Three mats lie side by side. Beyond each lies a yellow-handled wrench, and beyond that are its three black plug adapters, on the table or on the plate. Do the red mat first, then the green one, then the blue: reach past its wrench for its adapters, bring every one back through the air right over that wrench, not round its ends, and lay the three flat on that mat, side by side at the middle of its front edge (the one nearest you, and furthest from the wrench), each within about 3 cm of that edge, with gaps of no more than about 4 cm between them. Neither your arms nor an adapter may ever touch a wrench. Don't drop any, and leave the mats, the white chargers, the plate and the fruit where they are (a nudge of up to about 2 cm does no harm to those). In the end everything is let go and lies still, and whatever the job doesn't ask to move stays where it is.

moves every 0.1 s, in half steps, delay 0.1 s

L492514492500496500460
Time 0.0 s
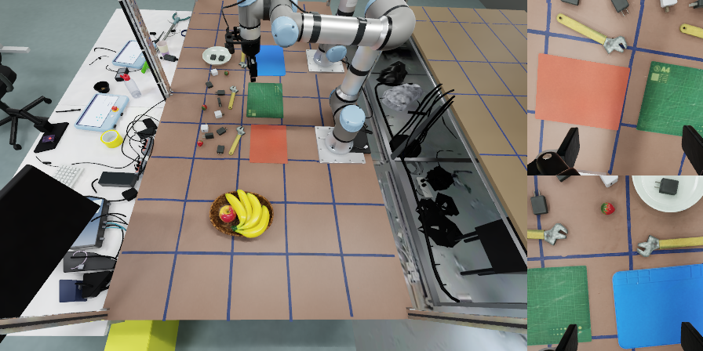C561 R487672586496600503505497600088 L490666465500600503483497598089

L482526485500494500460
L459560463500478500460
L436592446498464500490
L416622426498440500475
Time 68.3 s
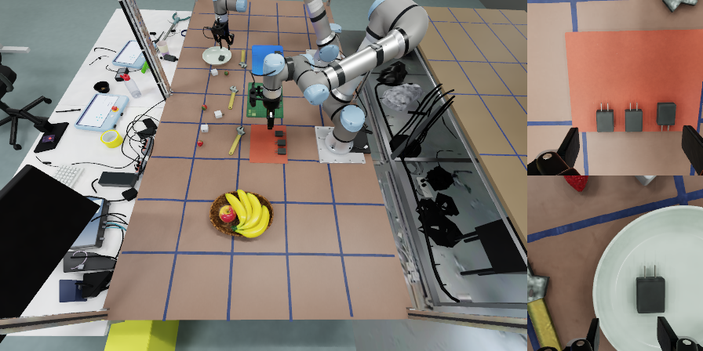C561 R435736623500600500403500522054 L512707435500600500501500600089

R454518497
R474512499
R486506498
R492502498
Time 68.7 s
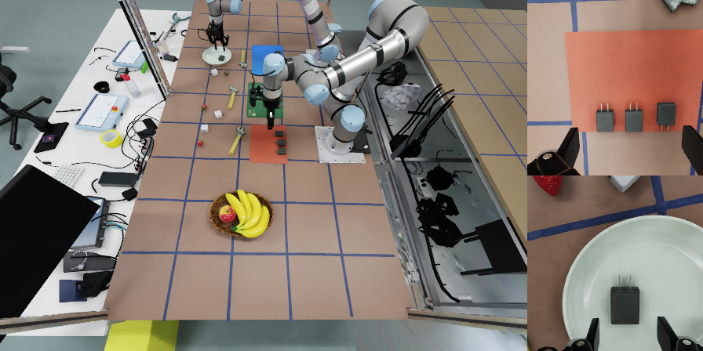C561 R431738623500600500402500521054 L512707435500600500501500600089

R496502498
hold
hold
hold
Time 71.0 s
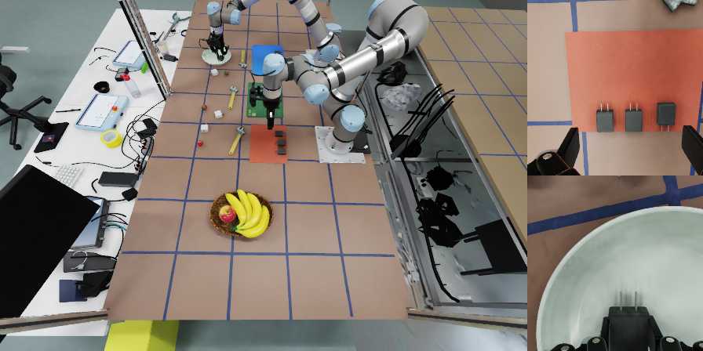C561 R431753622500600500402500522035 L512707435500600500501500600089

R500466500
R526434497500506500490
R550404496500510500490
R600404491500526500490
R646418486500540500490
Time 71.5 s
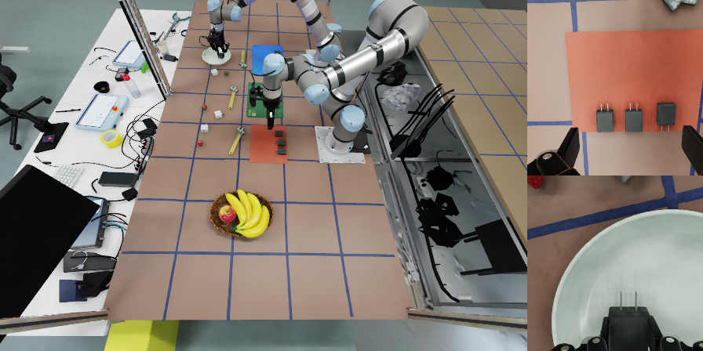C561 R434745622500600500403500524035 L512707435500600500501500600089

R682442483500560500490
R703462480500574502490
R715478478500588502490
R721488477500598502490
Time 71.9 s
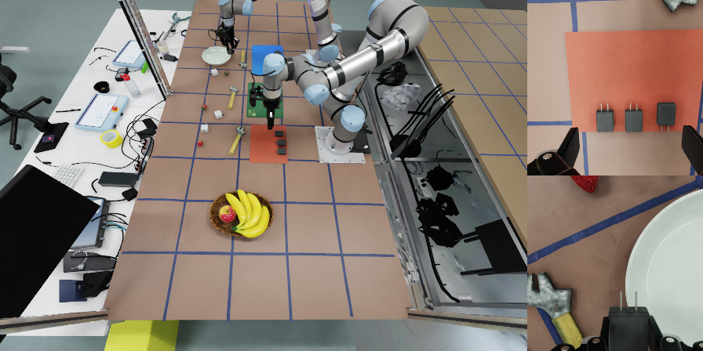C561 R456738620500600500412500548035 L512707435500600500501500600089

R725494475500604500490
R725496475500608500490
R727498475500608500490
R727500475500606500490
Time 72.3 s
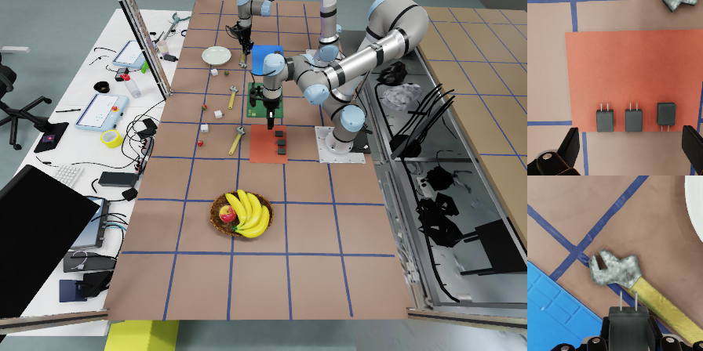C561 R486737617500600500445500584035 L512707435500600500501500600089

R725504477500600500490
R723510477500592500490
R711518478500578500490
R699528478500564500490
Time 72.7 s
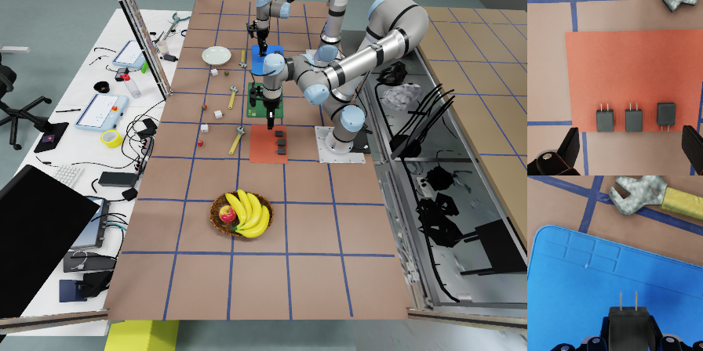C561 R509738614500600500477500597035 L512707435500600500501500600089

R674542481500544502490
R650554484500528502490
R608566489500516502490
R572572492500508500490
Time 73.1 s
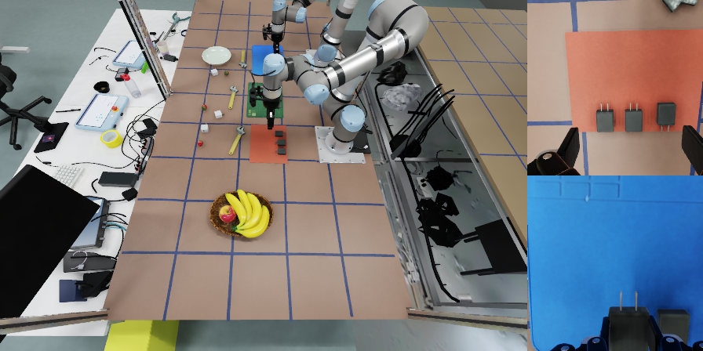C561 R530743612500600500495500600035 L512707435500600500501500600089

R542564495
R522554497
R512538498
R506524500
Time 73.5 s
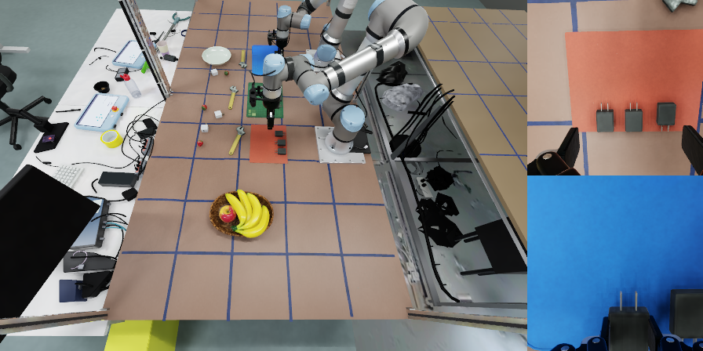C561 R534751612500600500496500600035 L512707435500600500501500600089

R504514500500500500514
R502508500500500500514
R502504500500500500514
R500502500500500500514
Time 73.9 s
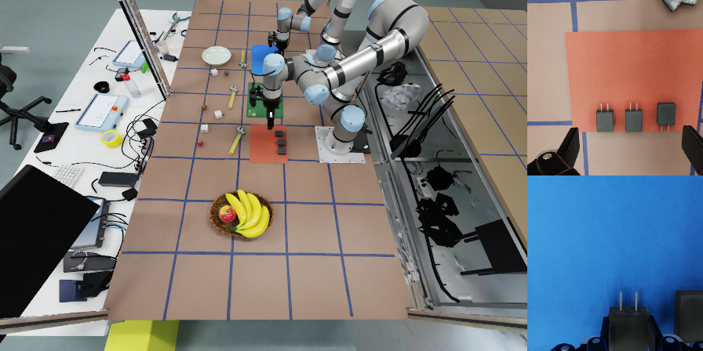C561 R535752612500600500496500600042 L512707435500600500501500600089

R500500500500500500514
hold
hold
R500484500
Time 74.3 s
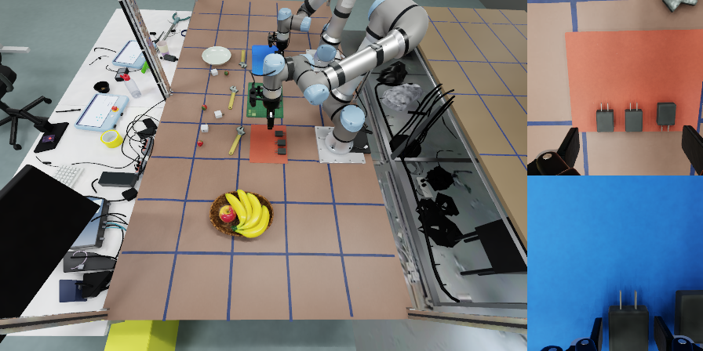C561 R535752612500600500496500600049 L512707435500600500501500600089

R500470500
R494430506
R488394512
R471362533500500502540
R456340551500500502540
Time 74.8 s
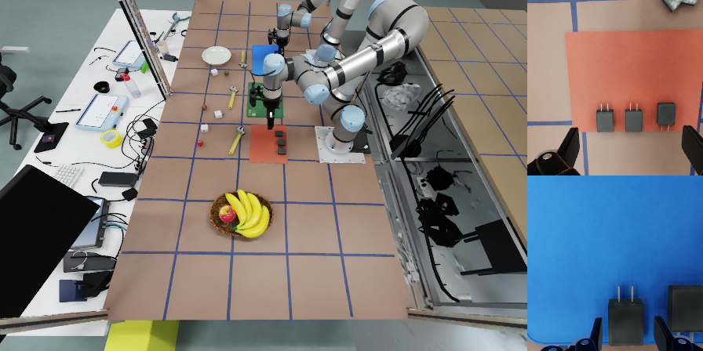C561 R534744613500600500496500600049 L512707435500600500501500600089

R436334576500500502540
R423336592500500500540
R417352601500500500532
R413366605500500500518
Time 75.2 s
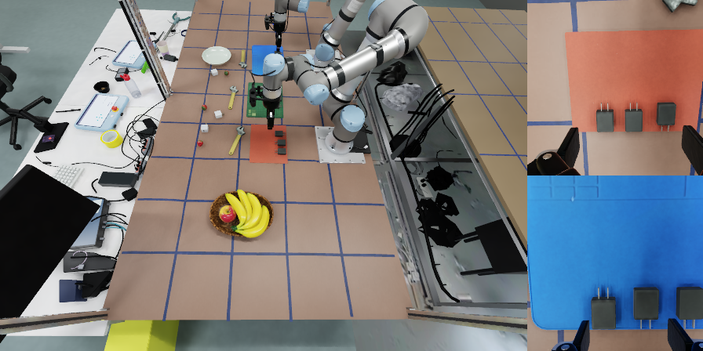C561 R526724622500600500496500600084 L512707435500600500501500600089

R421390596
R429408586
R444430568
R458448551
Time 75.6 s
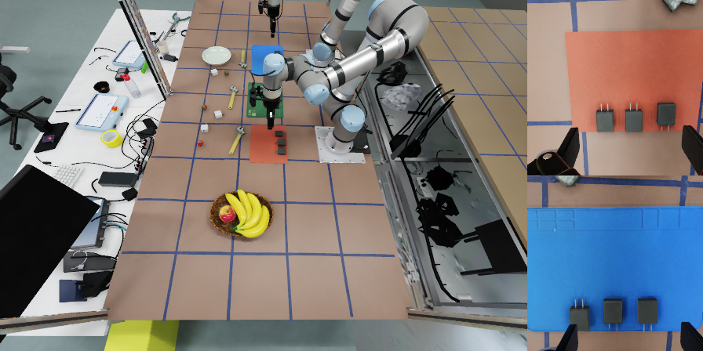C561 R516711634500600500496500600088 L512707435500600500501500600089

R471466533
R483480521
R490488510
R494494504
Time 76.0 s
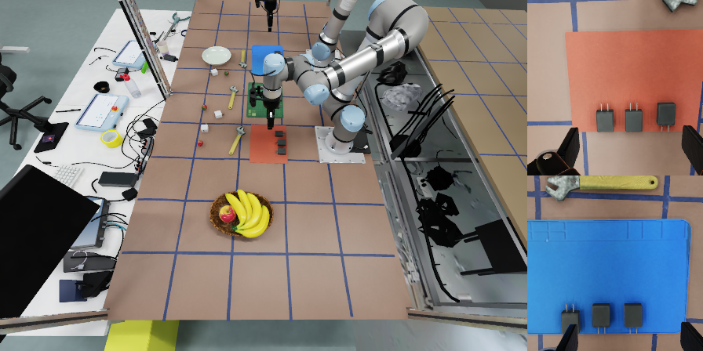C561 R513708637500600500496500600088 L512707435500600500501500600089

R498496502
hold
hold
hold
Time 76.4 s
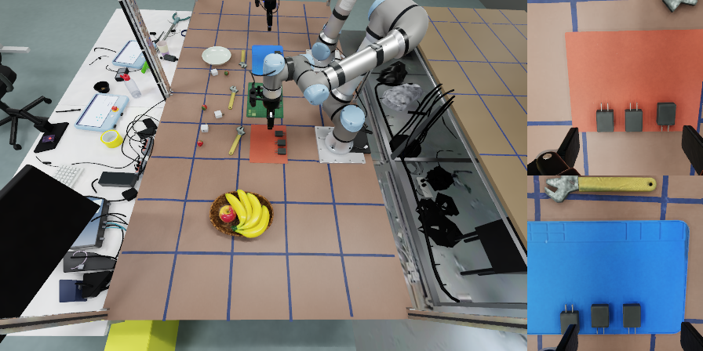C561 R513707637500600500496500600088 L512707435500600500501500600089

hold
hold
hold
hold
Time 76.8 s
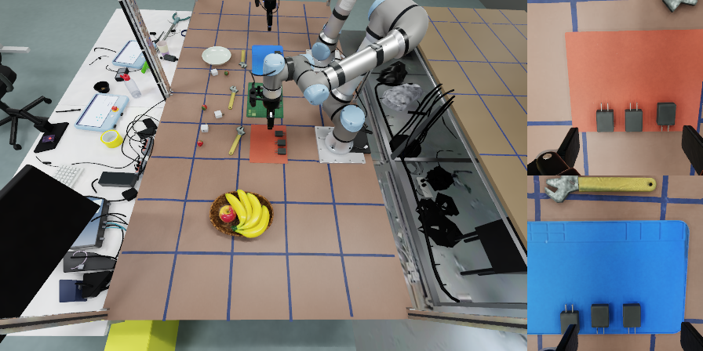C561 R513707637500600500496500600088 L512707435500600500501500600089

hold
hold
hold
hold
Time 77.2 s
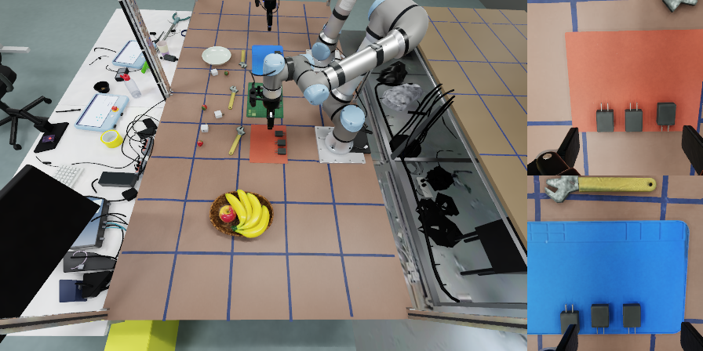C561 R513707637500600500496500600088 L512707435500600500501500600089

hold
hold
hold
hold
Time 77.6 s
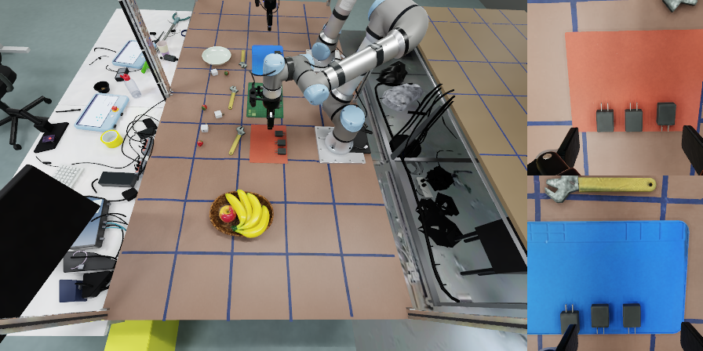C561 R513707637500600500496500600088 L512707435500600500501500600089

done
